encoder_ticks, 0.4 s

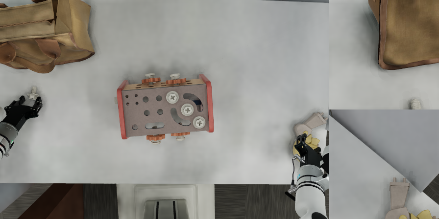R joints 18 75 -135 -114 -161 -90 -79, 287 -413 94, 31 -43 -85, -69 -71 11, 50. L joints -30 -67 158 65 100 13 -200, 409 415 34, 47 -3 -88, -6 -100 0, 45. Camera 489 4 858, -13 0 -99, 0 -100 0
2248,2906,509,749,219,1020,1151,50,1705,1283,3849,2785,3185,2191,-224,45

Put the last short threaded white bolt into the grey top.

2248,2906,509,749,219,1020,1151,51,1703,1244,3854,2737,3152,2180,-191,29
